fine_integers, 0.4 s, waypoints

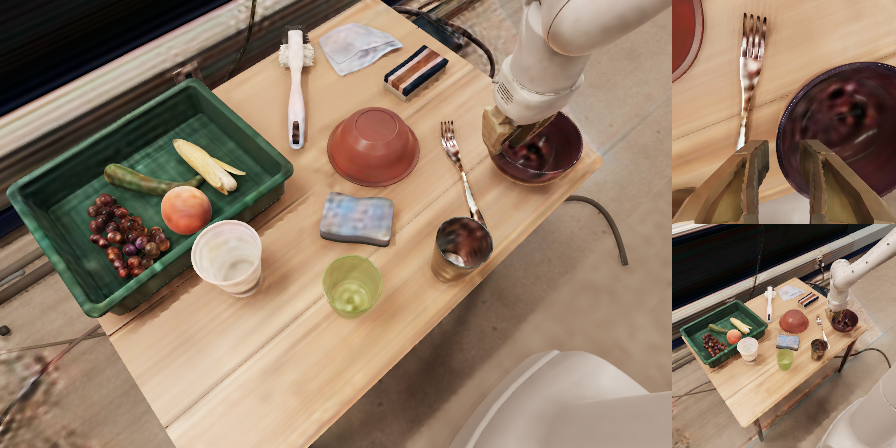R 416 -193 88, -2 -6 -100, -40 -91 6, 43. Camera 297 271 618, 33 -31 -89, -69 -72 -1
41590,-19288,8809,30160,-6309,-171,4265

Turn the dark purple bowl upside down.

41486,-19364,6041,30178,-6303,-213,4154
